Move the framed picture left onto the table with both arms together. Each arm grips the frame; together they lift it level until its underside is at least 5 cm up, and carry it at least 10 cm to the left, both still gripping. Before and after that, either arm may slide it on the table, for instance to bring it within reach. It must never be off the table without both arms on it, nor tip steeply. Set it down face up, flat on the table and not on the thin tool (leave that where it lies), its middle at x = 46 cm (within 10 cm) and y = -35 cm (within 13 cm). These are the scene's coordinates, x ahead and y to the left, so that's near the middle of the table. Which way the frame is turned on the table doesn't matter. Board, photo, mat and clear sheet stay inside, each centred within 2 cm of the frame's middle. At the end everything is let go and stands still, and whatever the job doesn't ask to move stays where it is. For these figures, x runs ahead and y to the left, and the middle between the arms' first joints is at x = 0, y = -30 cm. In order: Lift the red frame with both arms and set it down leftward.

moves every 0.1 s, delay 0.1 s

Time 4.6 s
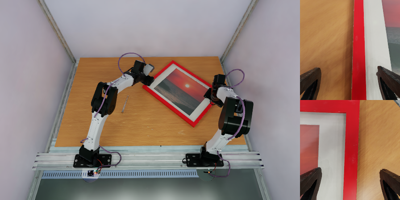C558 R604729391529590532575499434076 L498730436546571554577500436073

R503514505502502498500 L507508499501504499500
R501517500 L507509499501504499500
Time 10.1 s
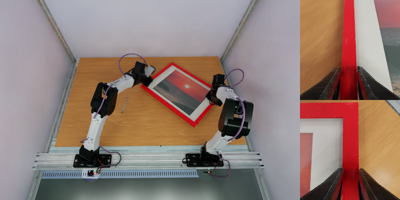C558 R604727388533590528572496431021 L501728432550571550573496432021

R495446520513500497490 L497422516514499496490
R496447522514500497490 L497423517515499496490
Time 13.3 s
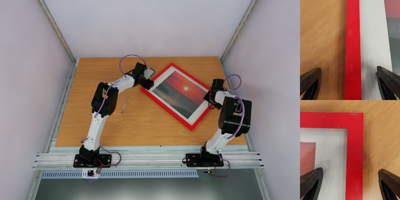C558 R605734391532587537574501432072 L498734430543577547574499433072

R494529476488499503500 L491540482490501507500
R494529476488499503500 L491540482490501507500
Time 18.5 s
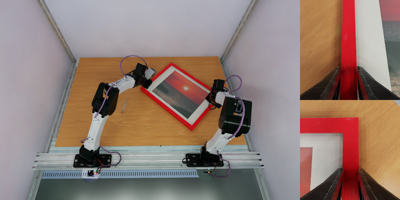C558 R607734391534586538572502431021 L500734430545575548573500432021

R492431506503500499490 L492418502503500498490
R493439512506500499490 L493423506506500498490
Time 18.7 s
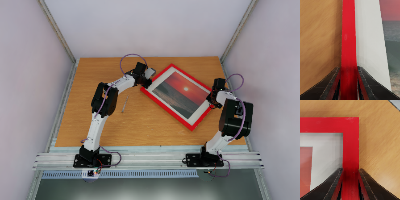C558 R606730388533588533572499431021 L499732428545578544572497431021

R494448516510499499490 L493429509509499498490
R493444519512499498490 L492422511511499498490
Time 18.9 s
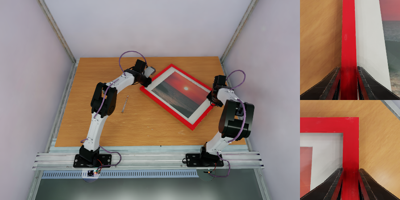C558 R605726387533590530572497431021 L498729427545580541572495431021

R495448520513499498490 L494426513512499497490
R496448523514499498490 L495426515514499497490
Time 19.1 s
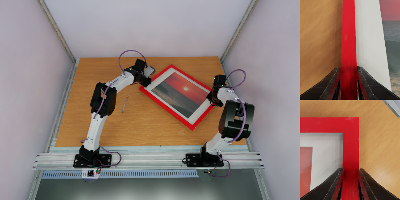C558 R605725386532591528572496431021 L498728426544581539572494431021

R498451524516499497490 L497430516515499496490
R497449523515499497490 L495427515514499496490
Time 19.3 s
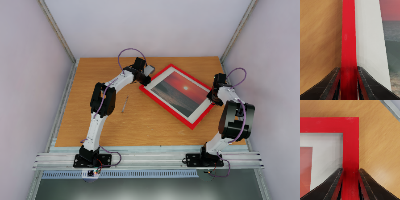C558 R604724386532591528572496431021 L497726426544581539572494431021

R497450524515499497490 L496428516514499496490
R497449525516499497490 L496428517515499496490
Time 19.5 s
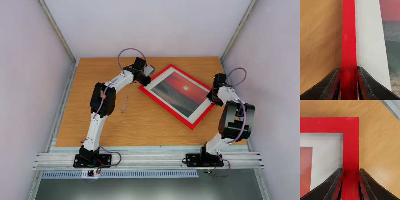C558 R604723386532591527572495431021 L497726426544581538572493431021

R499452525516499497490 L497430517516499496490
R497448524516499497490 L496427516515499496490
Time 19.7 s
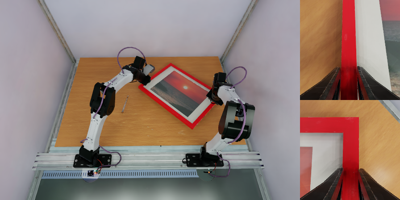C558 R604722386532591527572496431021 L497725426544581538572494431021

R497449524516499497490 L496428516515499496490
R497449525516499497490 L496428516515499496490
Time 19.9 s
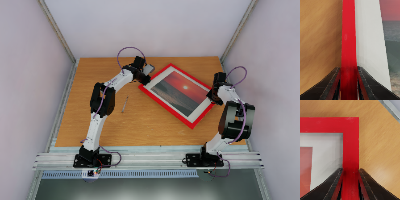C558 R603722386532591527572495431021 L497724426544582538572493431021

R498452524516499497490 L497431516516499496490
R499455523515499497490 L497434514515499496490
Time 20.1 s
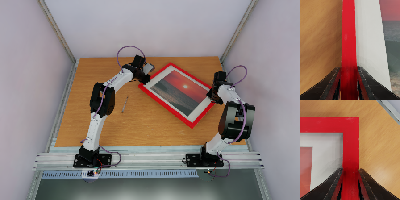C558 R603721386532591527572496431021 L496723427544581538572494431021

R499455523516499497490 L498434514515499496490
R499455523516499497490 L498434515515499496490
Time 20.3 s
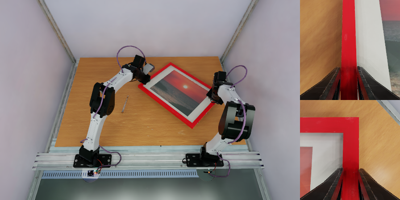C558 R603720386532591527572495431021 L496723427544582538572493431021

R499455524516499497490 L498434515515499496490
R499455524516499497490 L498434515515499496490
